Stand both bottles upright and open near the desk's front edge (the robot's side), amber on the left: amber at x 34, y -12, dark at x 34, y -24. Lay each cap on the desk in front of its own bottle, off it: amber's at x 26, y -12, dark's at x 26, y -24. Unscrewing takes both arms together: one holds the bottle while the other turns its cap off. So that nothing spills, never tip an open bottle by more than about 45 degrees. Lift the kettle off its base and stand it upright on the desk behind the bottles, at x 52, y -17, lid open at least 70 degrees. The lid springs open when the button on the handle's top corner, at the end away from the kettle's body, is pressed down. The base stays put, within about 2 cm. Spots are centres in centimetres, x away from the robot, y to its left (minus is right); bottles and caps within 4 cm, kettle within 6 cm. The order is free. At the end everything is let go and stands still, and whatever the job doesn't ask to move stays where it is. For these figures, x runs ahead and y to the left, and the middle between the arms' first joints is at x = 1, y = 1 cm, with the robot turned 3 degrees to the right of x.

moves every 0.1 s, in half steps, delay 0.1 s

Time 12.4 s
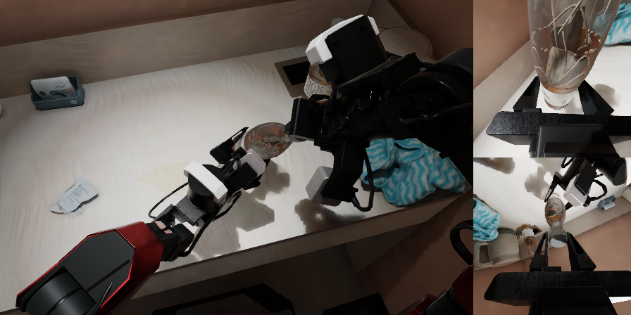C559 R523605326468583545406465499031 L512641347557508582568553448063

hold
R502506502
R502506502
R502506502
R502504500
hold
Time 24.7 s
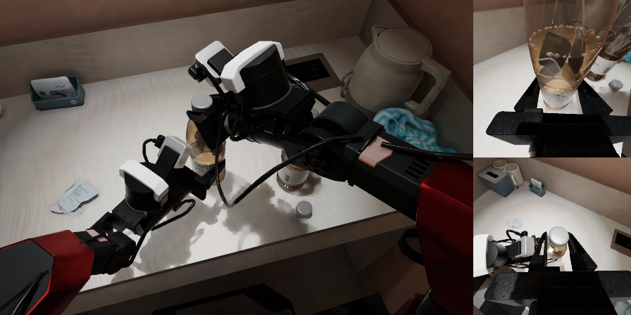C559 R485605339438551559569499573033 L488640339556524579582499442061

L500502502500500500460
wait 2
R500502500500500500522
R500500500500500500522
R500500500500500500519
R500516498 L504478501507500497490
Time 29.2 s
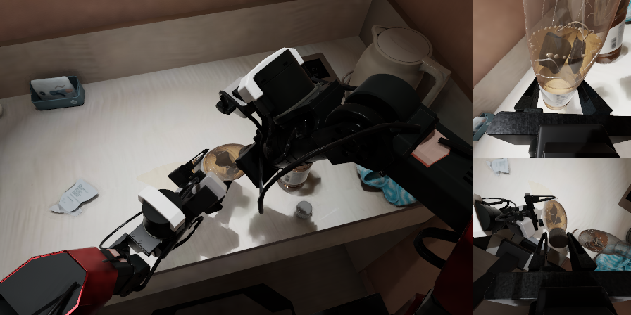C559 R504613320461585537568500573033 L493641334550516585568554450061

R502496500519464485490
R500498500535426468490
R500494500542416464490
R500498500540416463490
R500498498540416463490
R502496498540416463490
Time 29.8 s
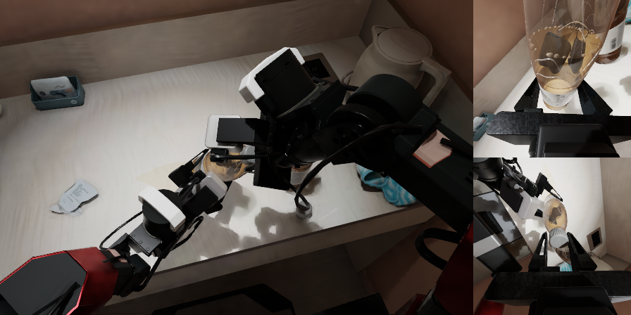C559 R505613320461584537494457590033 L493641334550516585568554450061

R502496498540416463490
R502494498540416463490
R503494496540416463490
R503494496540416463490
R503496496540416463490
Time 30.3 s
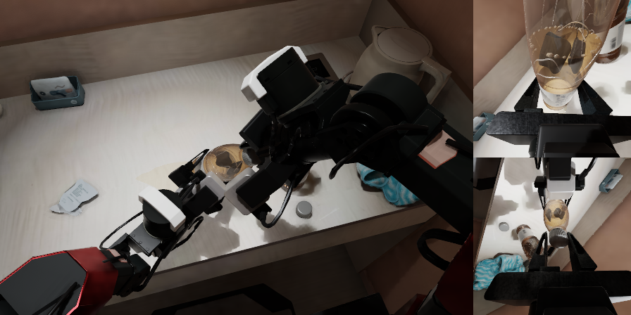C559 R505612320461584537422448534033 L493641334550516585568554450061

R500496498540414463490
R505486493527442475490
R510476490515470487490
R512476490508484491490
R510478492505488493490
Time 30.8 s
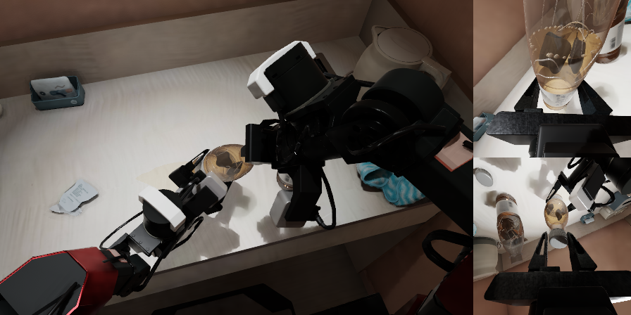C559 R507608318460584537408463484033 L493641334550516585568554450061

R505488495503494496490
hold
R500504502
R498504502
R500504502
R500506500
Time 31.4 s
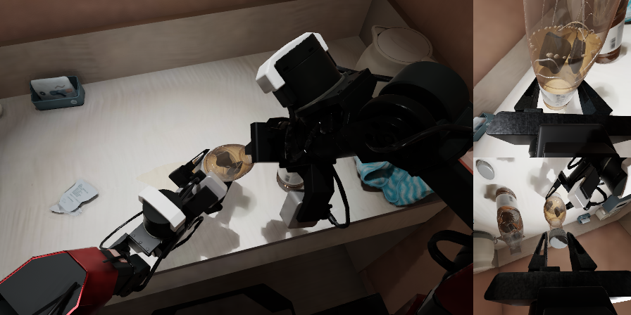C559 R508605317459583538409465480033 L493641334550516585568554450061

hold
hold
hold
hold
R499518485493498493490 L490500510495498493490
R497536473489496485490 L482498521489496485490
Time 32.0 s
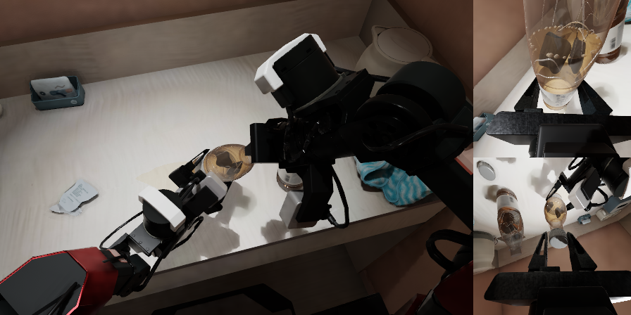C559 R508606317461584537408466480033 L493641334550516585569552449061

R494584460477492471490 L461498543477490471490
R493620454467488461490 L447498561469484461490
R491648472464488456490 L437498569465482458490
R489656492465490458490 L437498569465482458490
R489656502469492461490 L453498552474486468490
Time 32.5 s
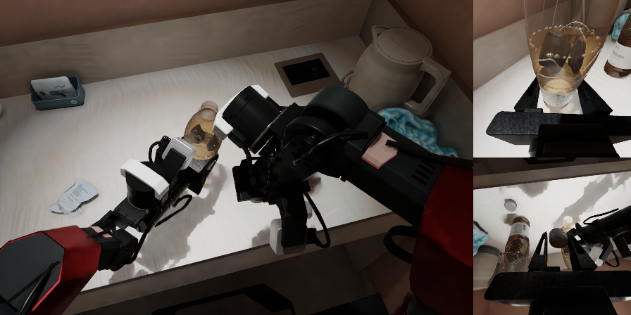C559 R507632310484598514403488478033 L481641347546523585586512450061

R491652502471490464490 L468496538484490478490
R493628505482494478490 L486498518492498490490
R495606505492498490490 L497500505
R502570500
R502544498
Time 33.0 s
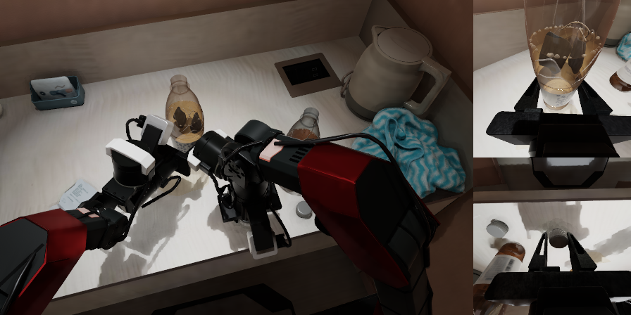C559 R506660311500600500403501475033 L477640352545525586588500453061

R500522498500500500519
R500508498500500500519
R500502500500500500517
hold
hold
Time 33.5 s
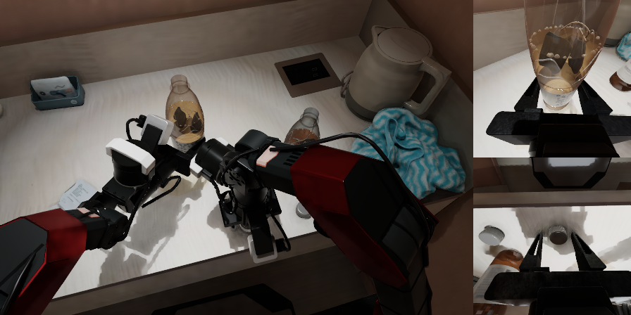C559 R506663311500600501403501475051 L477640352545525585588500453061

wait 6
R503482496
R503466495
R519436498501508504500
R530410504506516509500
R555396513513532517500
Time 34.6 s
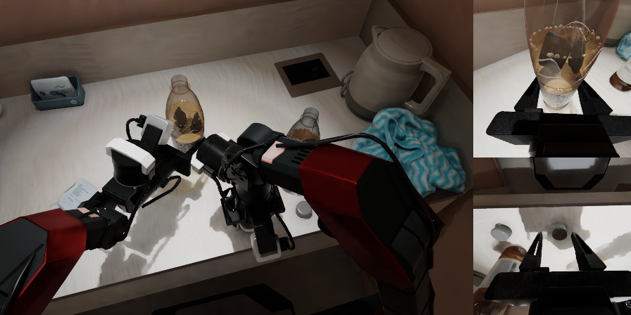C559 R509654310500600500402500479051 L477640352545525585588500453061

R569394520518544522500
R591394516522554525500
R600398510523560527500
R604408511525566529500
R603416515529568528500
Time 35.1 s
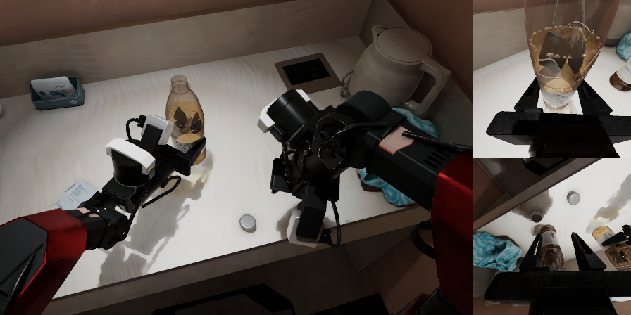C559 R528631314484597520405479525051 L477640352545525585588500453061

R595432533530572524500
R587444546531572520500
R580458567531572516500 L512502490500502500490
R578468579529572516500 L524502480500506500490
R577476593528574514500 L549504461500512500490
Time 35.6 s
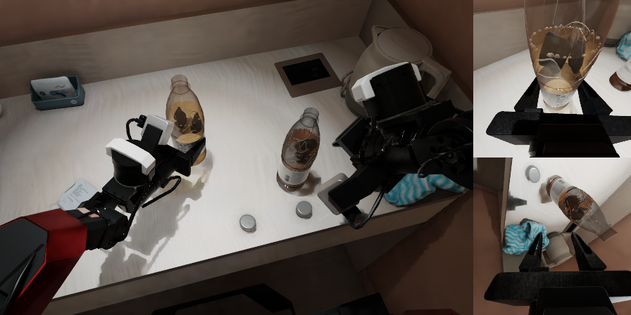C559 R549618328492584554442452566051 L479641351546526585588500452061

R578482601528574512500 L568504444500518500490
R578492607528570512500 L578502436500520498490
R580498610526568511500 L576502436500520498490
R587502607529568510500 L574506437500520500490
R591506606531568510500 L571508439500520500490
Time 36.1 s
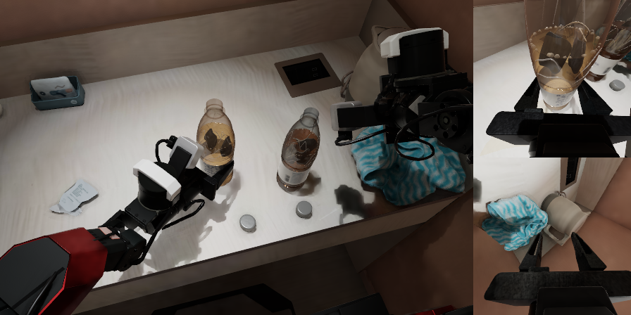C559 R569614353524567570494429570051 L496643337559526577579500439061

R598510593532568513500 L545516460500512500490
R604510584535566511500 L520526482
R582510559527550507500 L500524498500498500540
R559512540519534506500 L496518501498498502540
R529510520509516504500 L498506500500500500534
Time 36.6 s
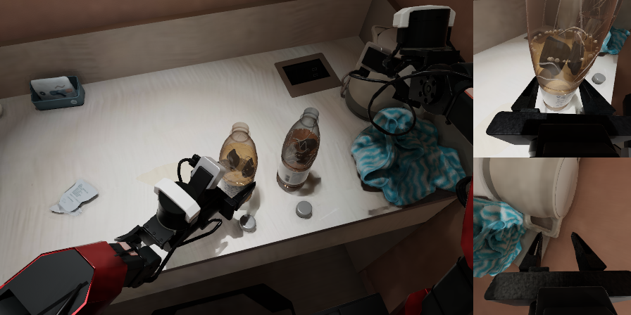C559 R589614370552552567530415542051 L503643332564522573575500434086

R511504508 L495522497495500505514
R504502501 L493536496491498506500
L492538498491498506500
L496528499493500505500
L496520499
